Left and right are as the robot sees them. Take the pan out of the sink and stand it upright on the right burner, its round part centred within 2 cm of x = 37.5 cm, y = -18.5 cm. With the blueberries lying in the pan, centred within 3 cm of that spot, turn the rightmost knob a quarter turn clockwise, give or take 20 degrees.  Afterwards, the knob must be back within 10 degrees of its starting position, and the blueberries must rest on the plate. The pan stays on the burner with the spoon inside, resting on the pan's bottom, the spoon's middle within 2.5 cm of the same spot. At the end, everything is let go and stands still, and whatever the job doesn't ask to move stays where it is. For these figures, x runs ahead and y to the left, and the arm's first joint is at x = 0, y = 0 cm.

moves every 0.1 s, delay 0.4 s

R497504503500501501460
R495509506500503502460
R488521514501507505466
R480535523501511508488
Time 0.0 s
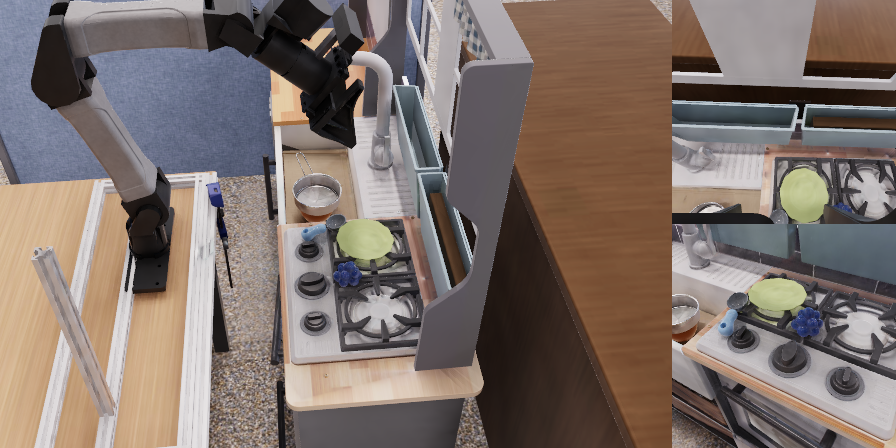C544 R504669483575566507511499401073

R470553531502516513507
R465564533502521516500
R463568532502525517500
R462570531501528518500
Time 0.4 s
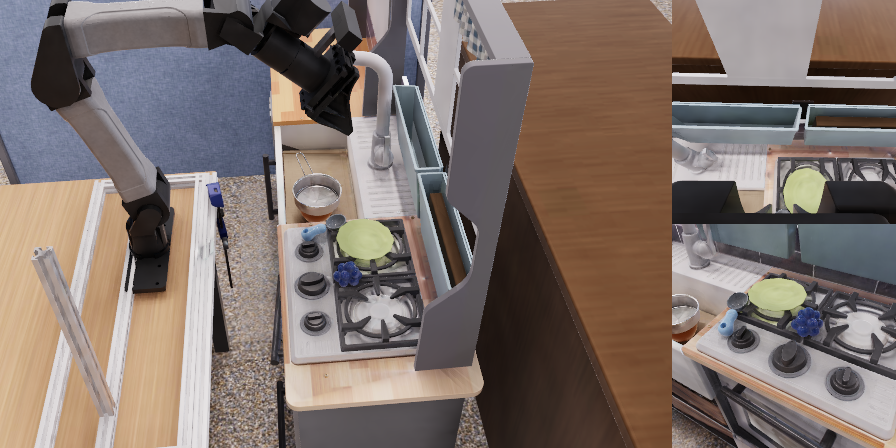C544 R503670486574566506509499400023

R463570527500528519500
R463567523499527518500
R468556516499524515500
R472547511498521512500
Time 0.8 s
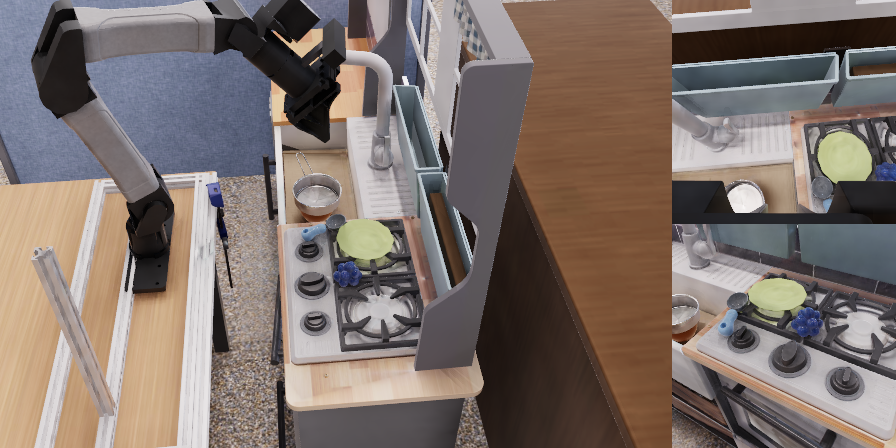C544 R493685501566575500497503400026

R478535505498516509500
R482528500497512507500
R485521495496508505500
R488517492495506505500
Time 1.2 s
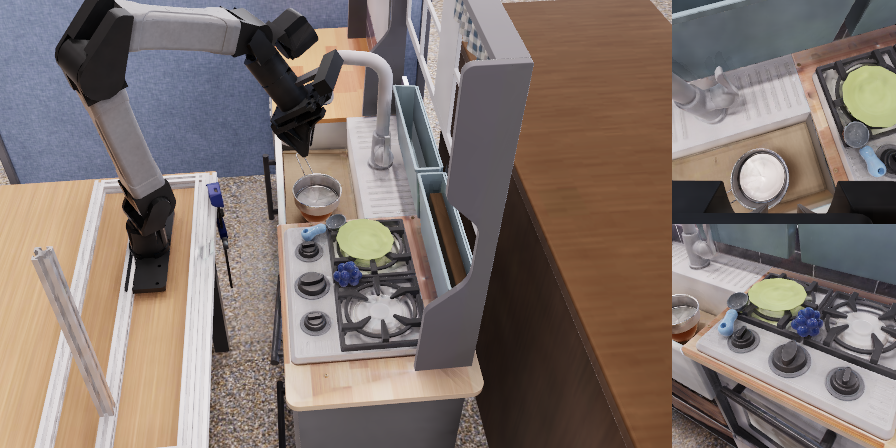C544 R484702512553585490477503403026

R489516490495504505500
R489515489494502505500
R490514490494501505500
R489514490494501505500
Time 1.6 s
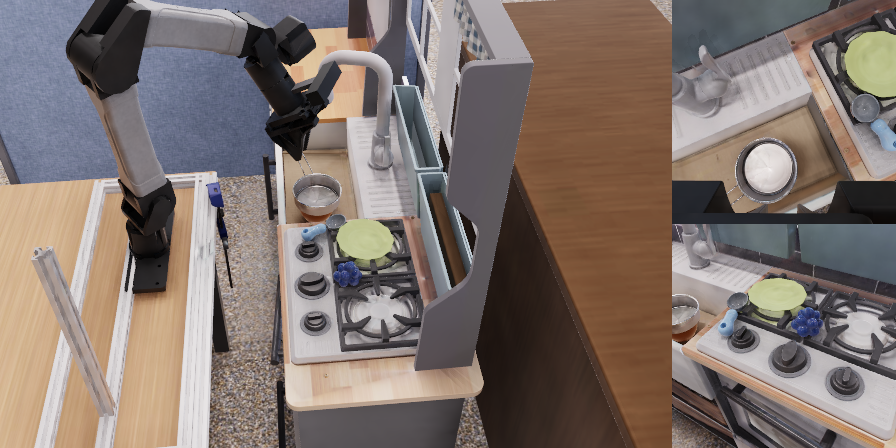C544 R482706516549586487467505406026

R490513491495501505500
R493509494497500503500
R497503497
hold
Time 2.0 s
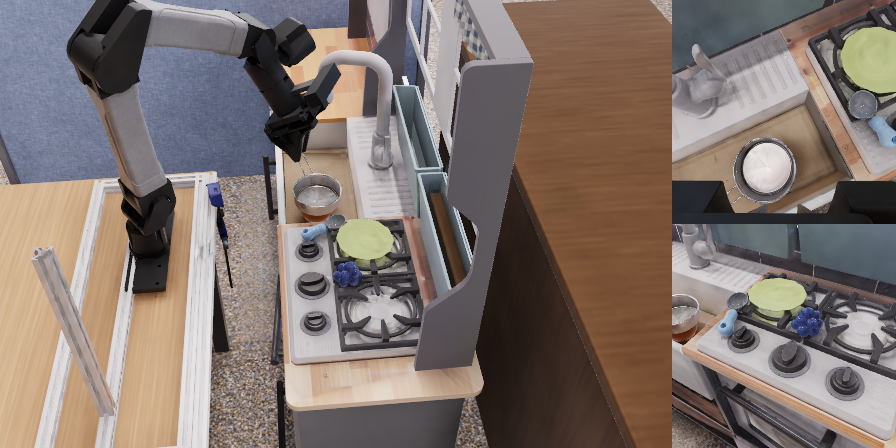C544 R481707515548587485465503406026

R501499501
R501498501
R501498501
R501499501
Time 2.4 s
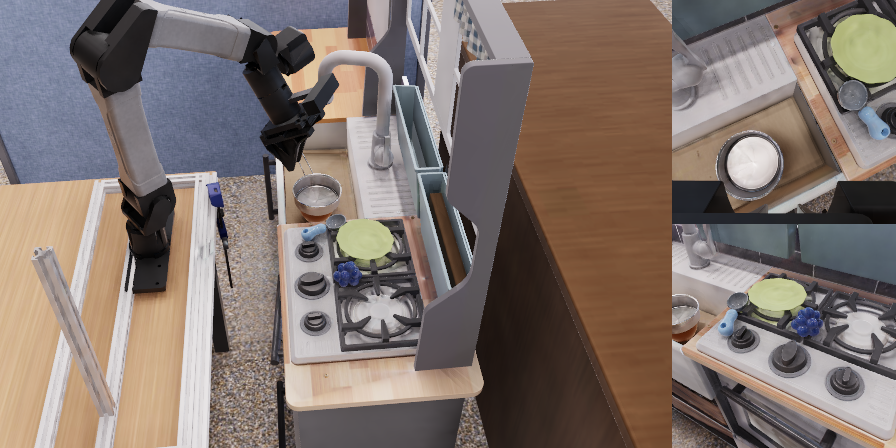C544 R478710513544588482465498406026

R501499501
R501499501
R501498502
R502498502
R502498502
R502498501
R501498501
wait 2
R503504500
R506509499
R512524497
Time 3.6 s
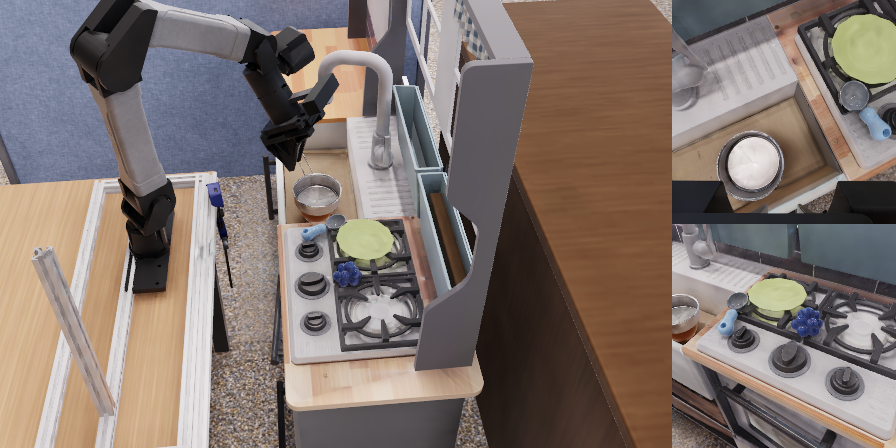C544 R479710513545588482465499406026

R516538494
R518544494
R517543496
R514534502
R512528504503499499500
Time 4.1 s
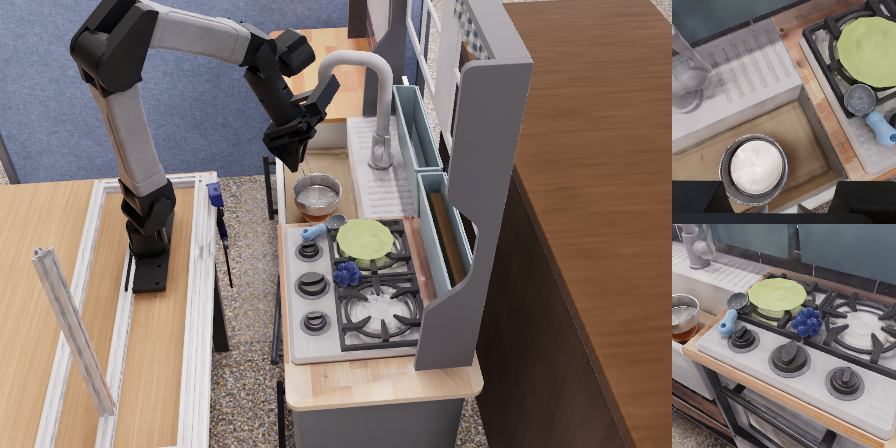C544 R480713513546587483465500406026

R508526504
R505527503
R502528502
R501529501
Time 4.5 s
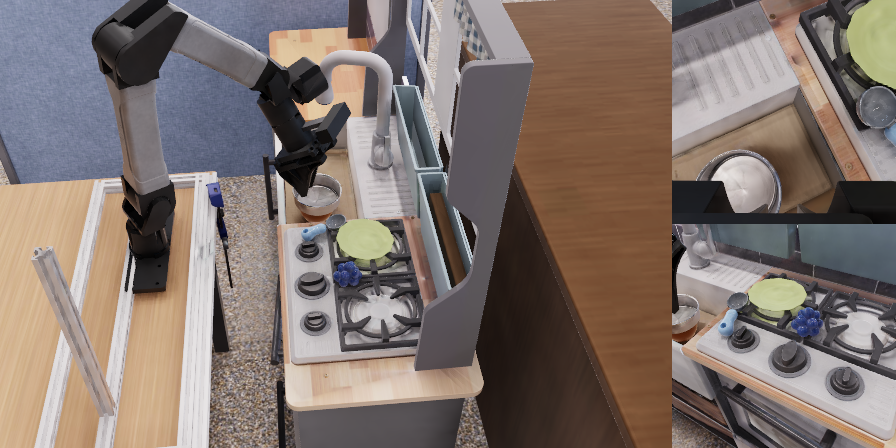C544 R484725510545587481465498406026

R500526501
R500523501
R500516501
R500512501
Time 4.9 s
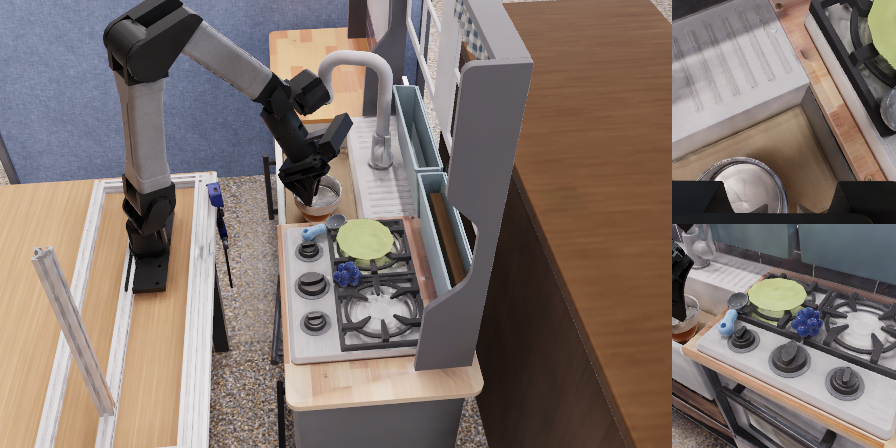C544 R486731511547586482466499406026

R499510500
R498510499
R496510498500501503500
R496510497499501504500
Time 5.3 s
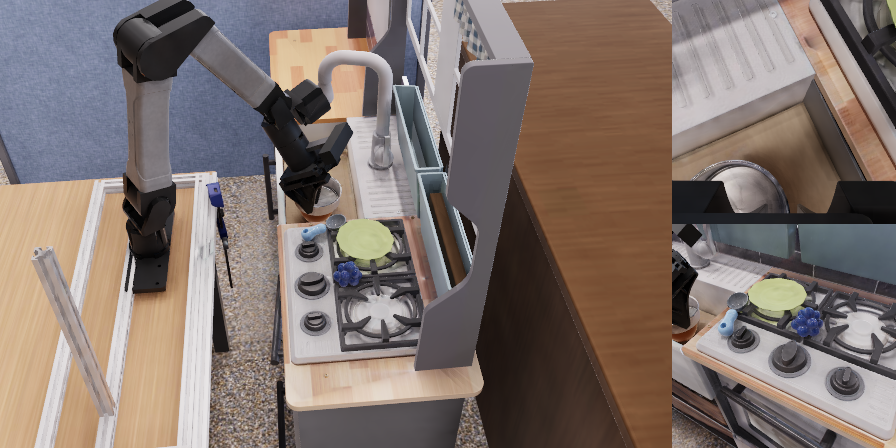C544 R486735511548586483466500406026

R496509497499501503500
R497506498
R498502500501500501474
R499500500501500500474
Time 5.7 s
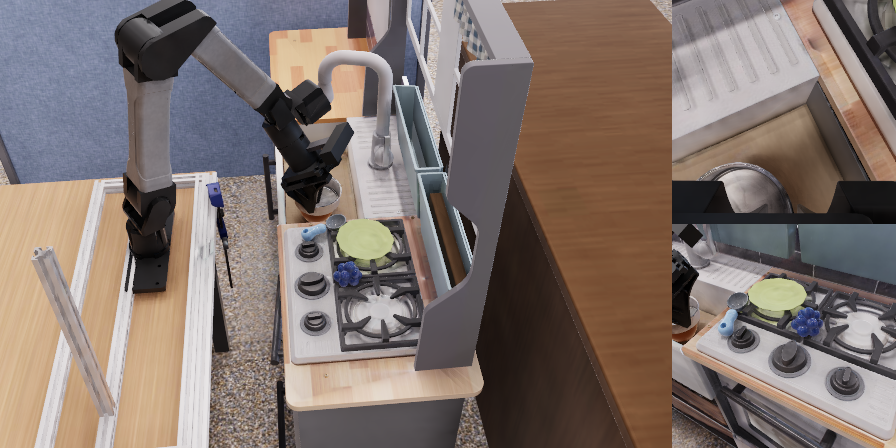C544 R487736512548586483466501406026

R500500500500500500488
R500500499500500500495
R500494499500500500495
R500488499500500500495
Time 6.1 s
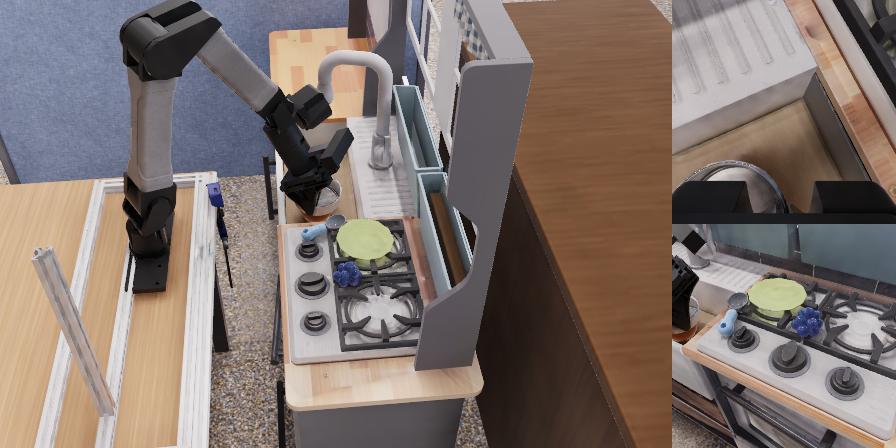C544 R486738511546587483466499406009

R500475498
R500462497
R502446496
R505433497
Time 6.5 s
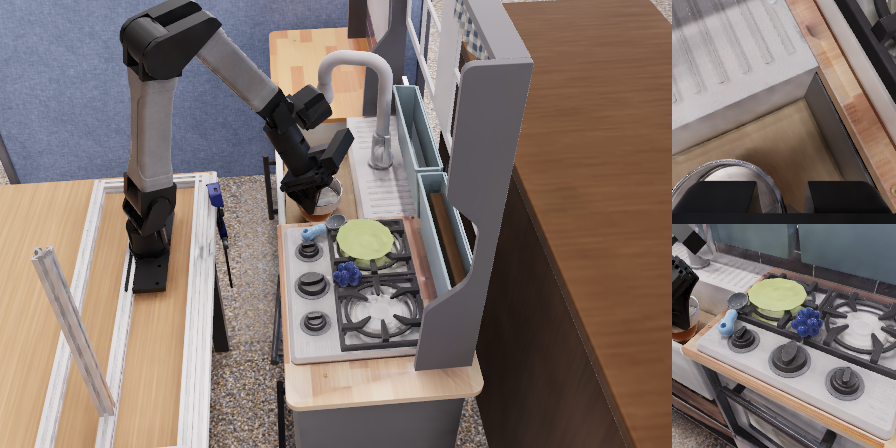C544 R486738511545587483465500406006

R505434497
R501442495
R496460494
R493473494497499503495
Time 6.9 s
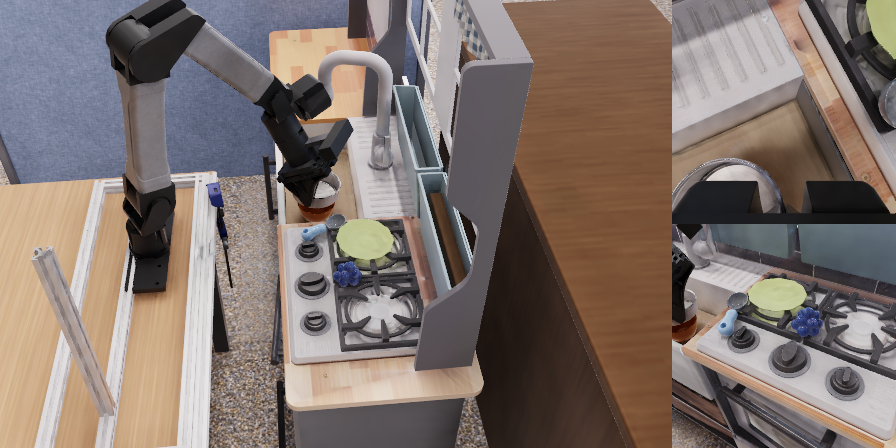C544 R485732510544588482465498406005

R494482496498499502495
R498485498
R502486501
R504485502501499497495
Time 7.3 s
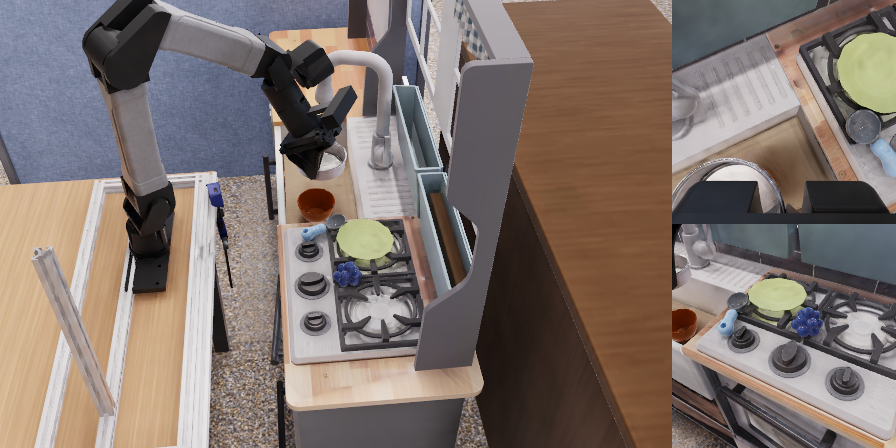C544 R487714509546587483464501407005

R505485503502499497495
R505485504502499497495
R505486504502499497495
R504490503501499497495
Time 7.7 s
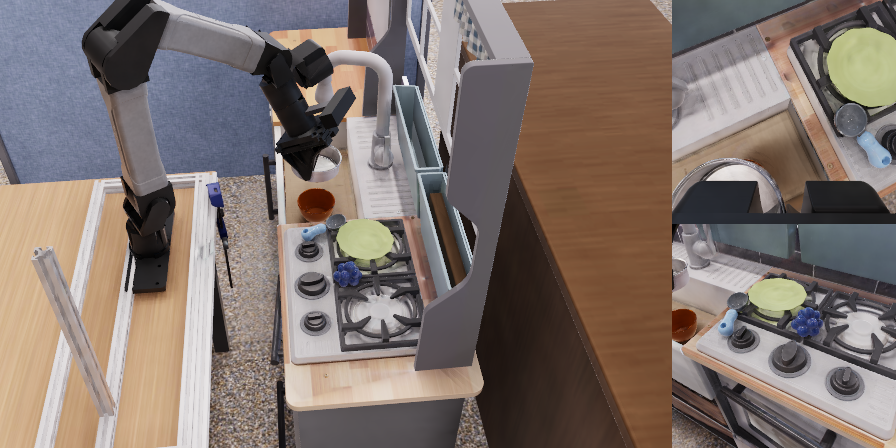C544 R485714508543588481464497407005

R501496501
hold
R499502499
hold
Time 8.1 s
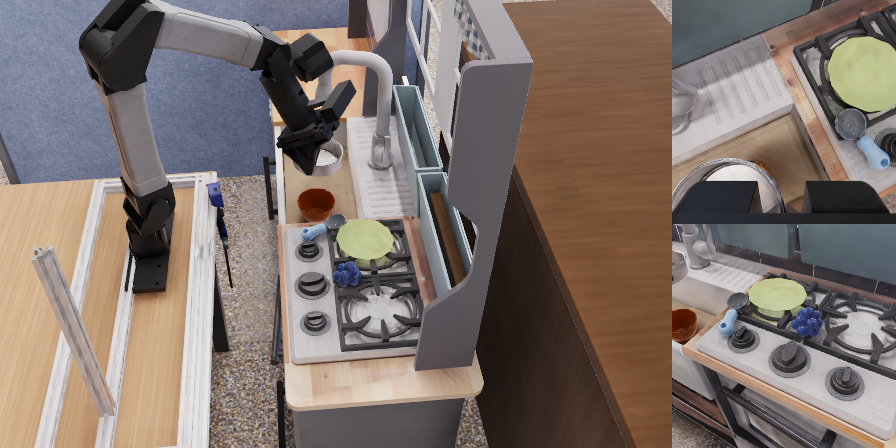C544 R486711509545587482465499406005

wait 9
R501500493500502500495
R503498487500503500495
R507494469501506500495
R511489455502509500495
R514484439503511499495
R516482432503511499495
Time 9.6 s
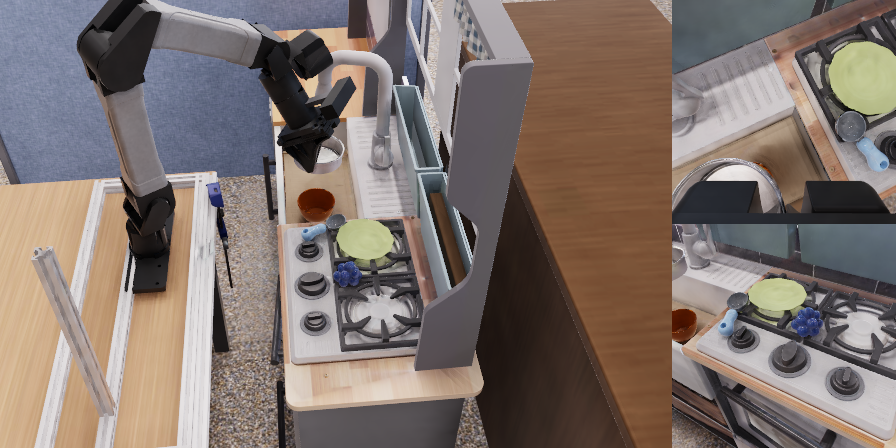C544 R486710508546587482465499406005

R515485429503510500495
R516487429503509501495
R520489431504508500495
R526487432504507498495
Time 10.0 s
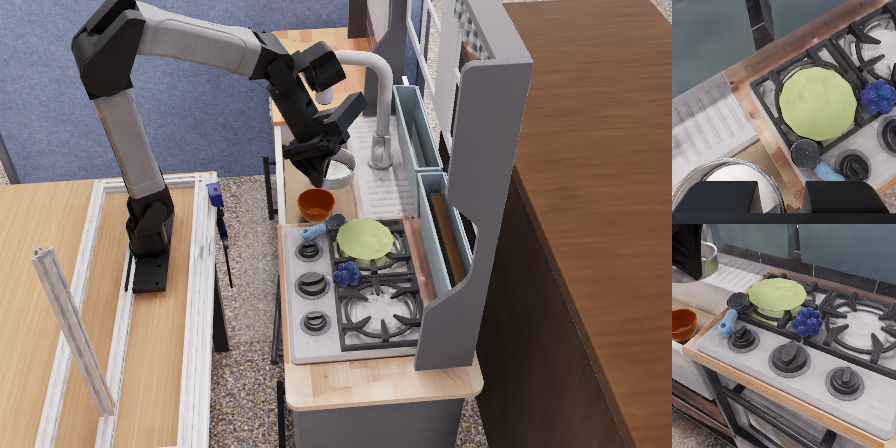C544 R491706491544586476452501412005

R529493432503507498495
R530498431503506498495
R529501435503505498495
R529500437503505497495
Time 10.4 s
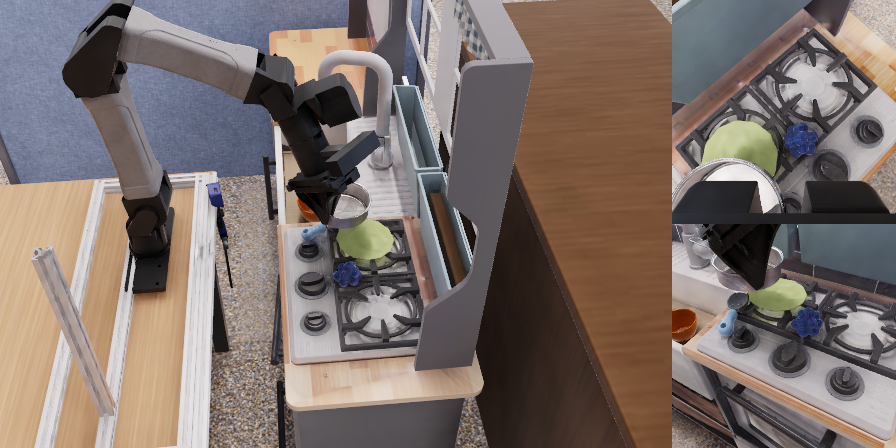C544 R494703464538587469436501423005

R526507452502503497495
R523514464502502496495
R517526482502499497495
R514533494502498497495
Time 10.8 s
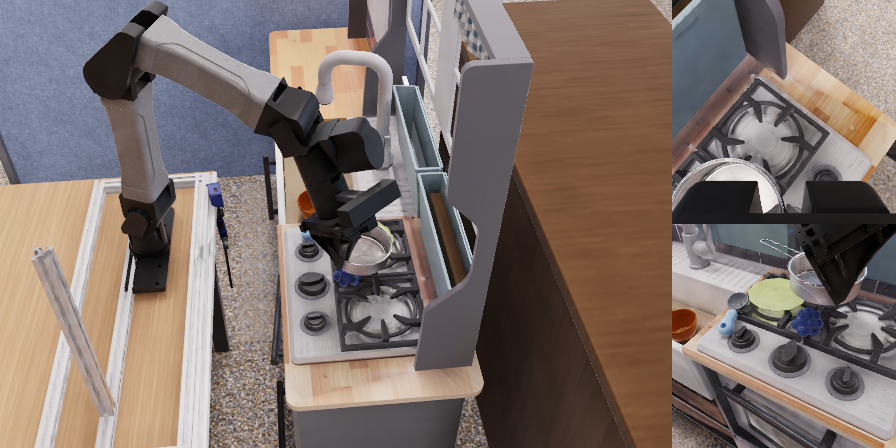C544 R500703439533588465426501433005

R512531500502497497495
R508530502502498498495
R508524501502498498495
R509519501502498497495
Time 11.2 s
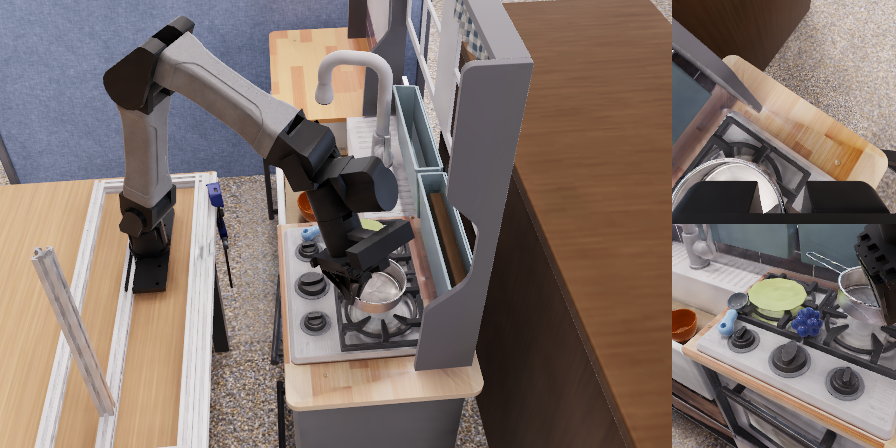C544 R504707427532587463422502437005

R508514501502498498495
R506511502
R505509502
R504509503
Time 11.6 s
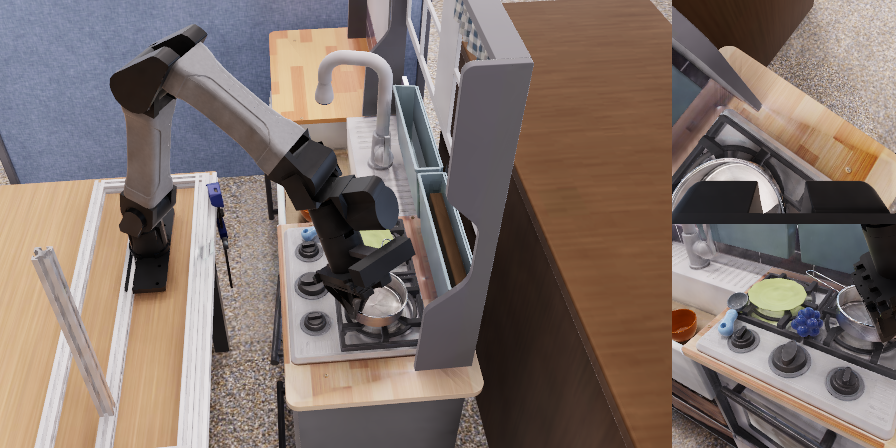C544 R504715427532587464423502436005

R503509503
R502510503
R501509503502499500517
R501505502502500500517
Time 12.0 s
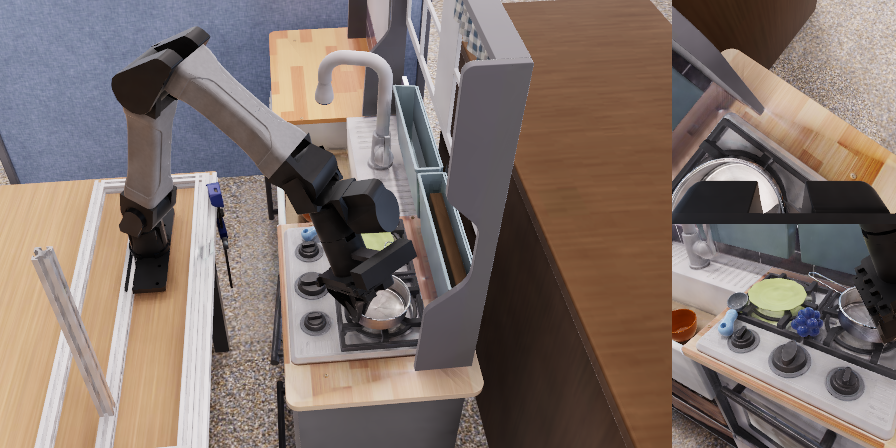C544 R505715426534587463423503436005

R500496501501500500516
R499487501
R498471504
R497455507500502501500
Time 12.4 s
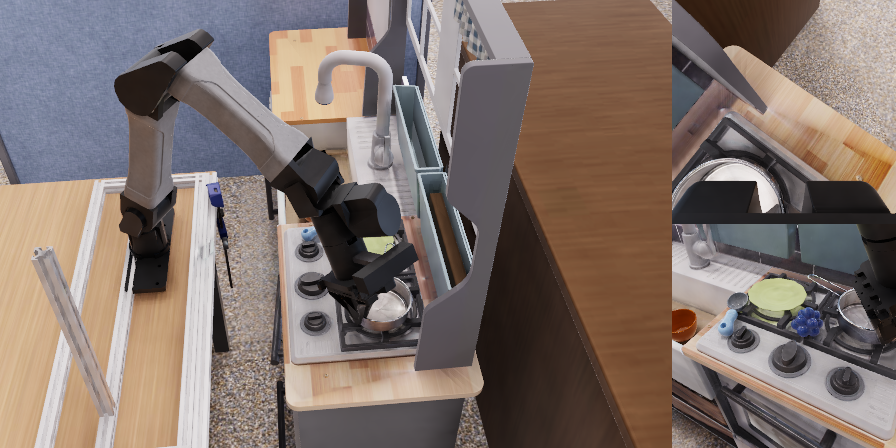C544 R506717427535587465424504435015

R495453525499507500536
R490457542499511500536
R481468564499516502524
R475479571500520505500
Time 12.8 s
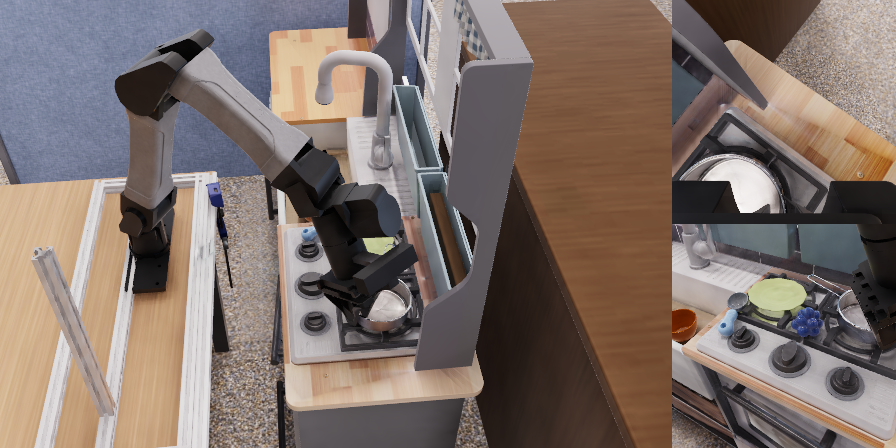C544 R505716428533588467424504435022

R471487562499522506500
R469492549499523506500
R473492528498520504500
R478489515497517502500
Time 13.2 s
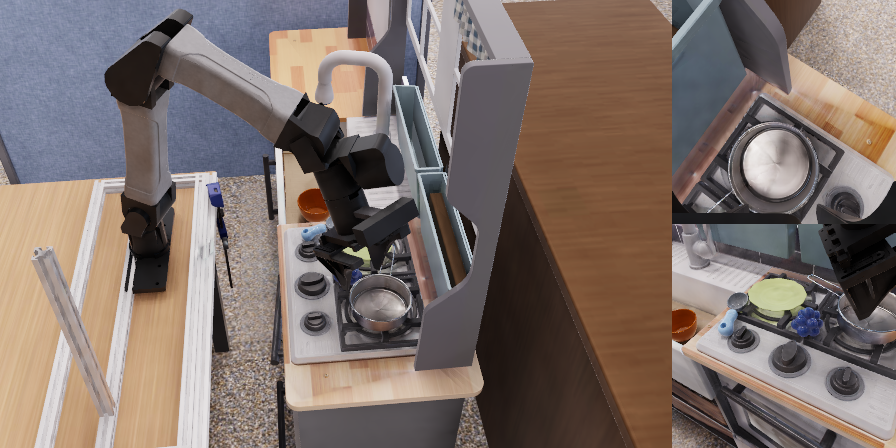C544 R507706442533588465421505439060

R485488503496513500500
R490487498496509499500
R494486497497505498500
R496486497497503498500
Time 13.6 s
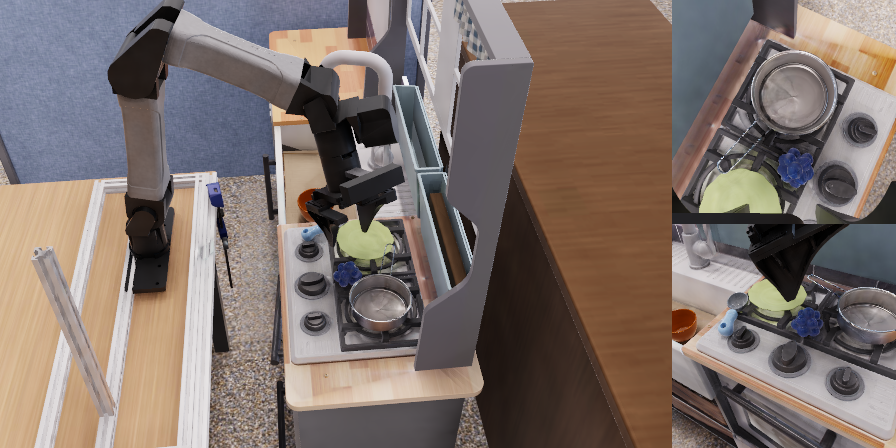C544 R501706461522590463413501450059

R497486497497502498500
R497486497497502498500
R499487498497502497500
R501489499498501498500
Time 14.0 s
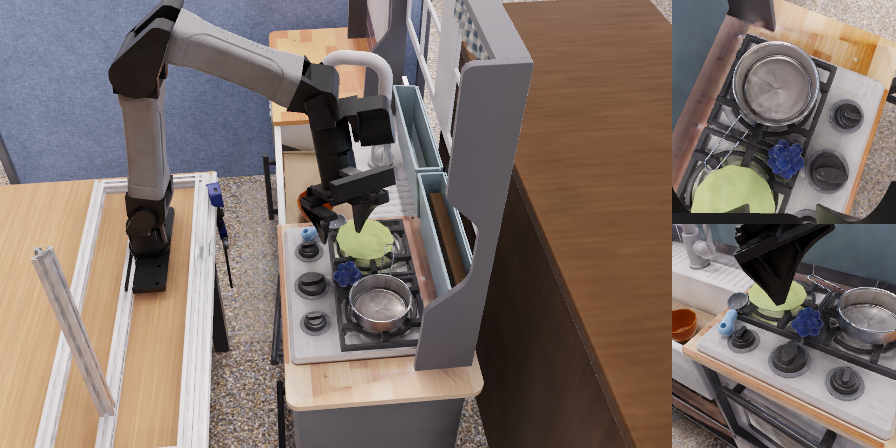C544 R499706461517590461410499457059

R502494500
R502498500
hold
hold
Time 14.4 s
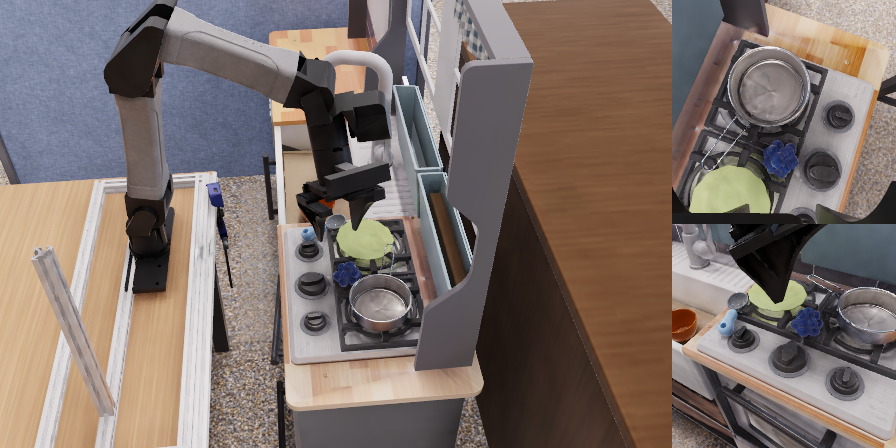C544 R498704461517589459409498459059

hold
R503506496501500501500
R505511491502500501500
R510521483504499502500
R514530477507499503500
R513536481507498503500
R512535489506497502500
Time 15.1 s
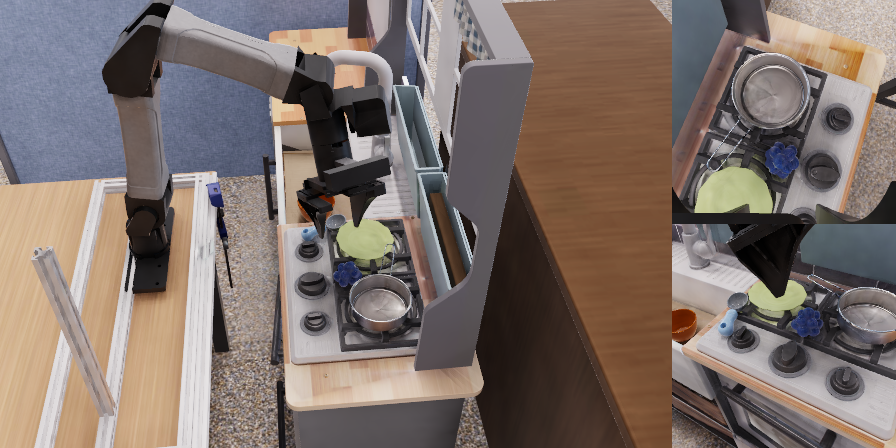C544 R498702460518589458409499459059

R510531498505496500500
R505533502504496500500
R501534503503497502500
R499532503503498502500
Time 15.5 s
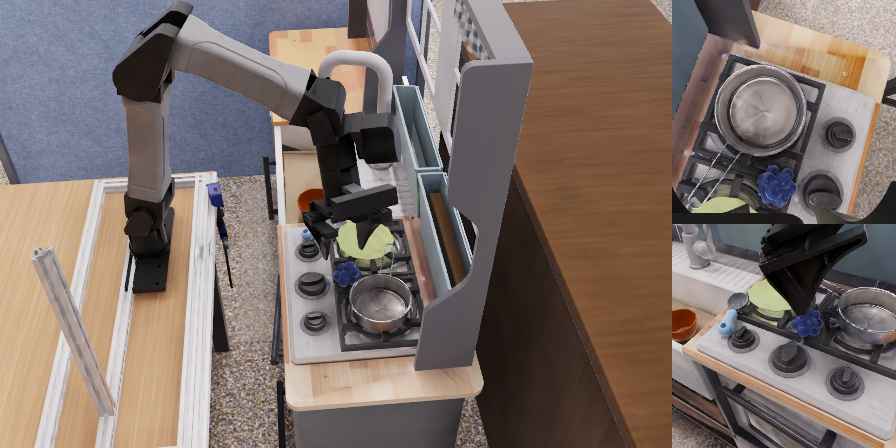C544 R500708453515591460408498462059

R501525502503498502500
R500519502503498501500
R500515502503498501500
R498515502503498502500
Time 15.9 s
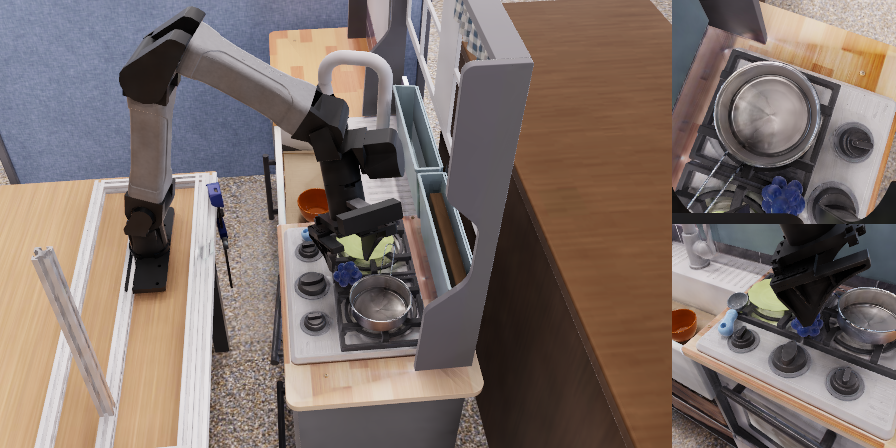C544 R502714453517591462408500460059

R496515502503499503500
R496515502503499503500
R495513502502499503500
R496509501
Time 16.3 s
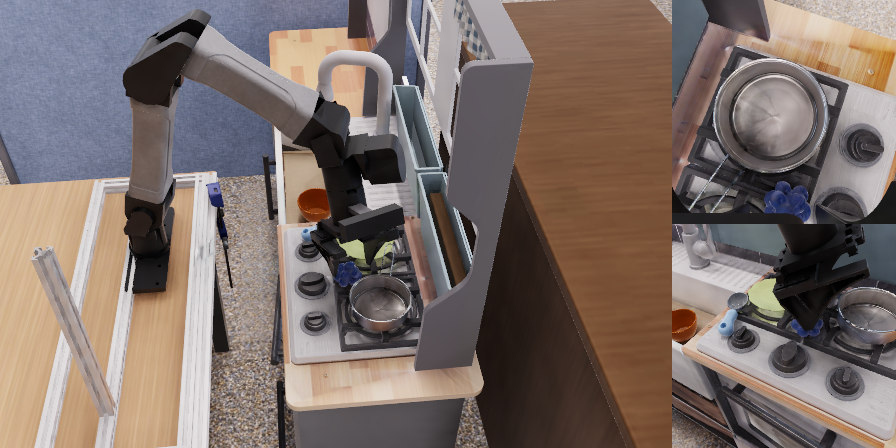C544 R503716453518591462409501459059

R499503500501500500460
R502500499500500499460
R501494499500500500460
R501489499499500500460
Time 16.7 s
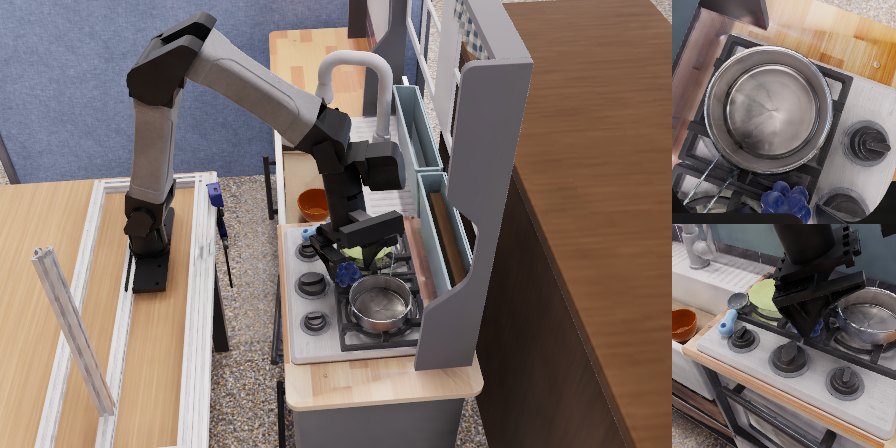C544 R502720454516592464409499458059

R501477499499500500460
R501464499500500500460
R502455499
R500451499
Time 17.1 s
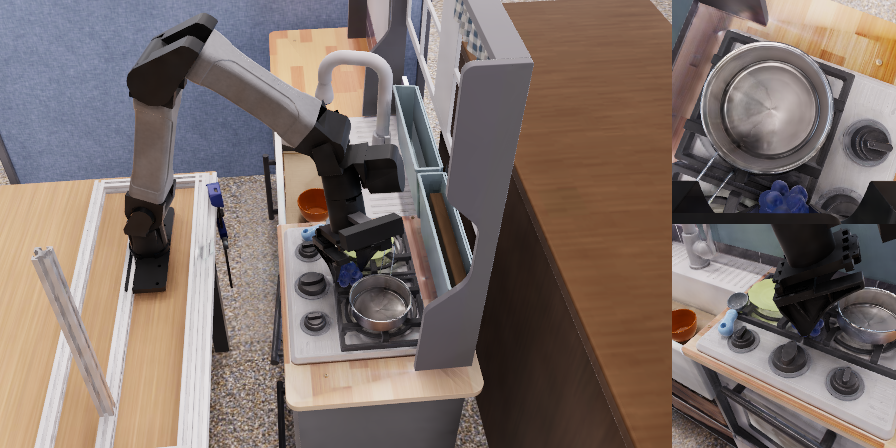C544 R502720454516592465409500458041

R496457500
R494464501
R494475501
R494481501
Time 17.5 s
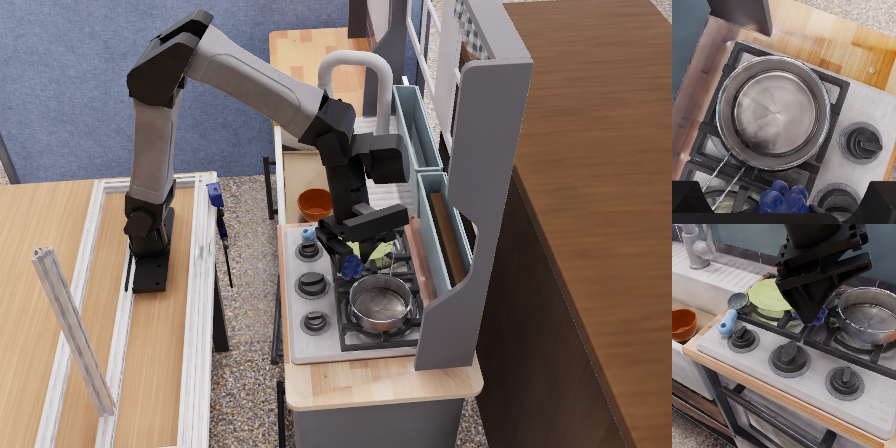C544 R503714453515592465409499458041

R496484501
R498484500
R500483500499500497490
R501483500499500497490
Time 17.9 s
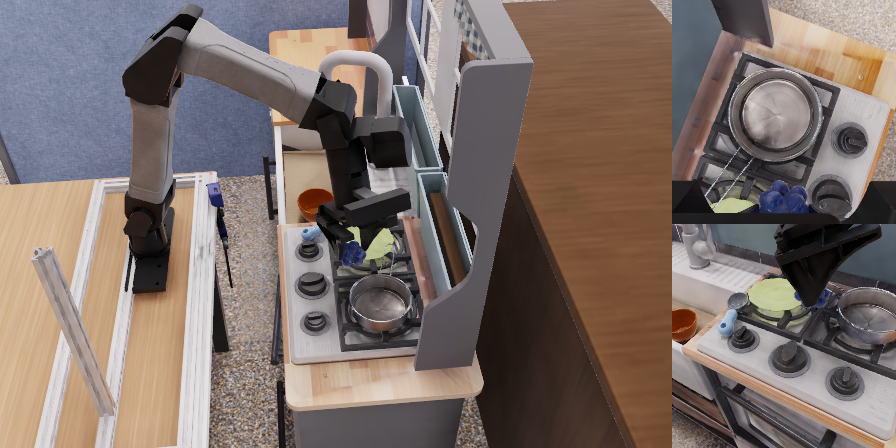C544 R503707453515593465409498458041

R502484500499500497490
R502489500499500497490
R500496500
hold
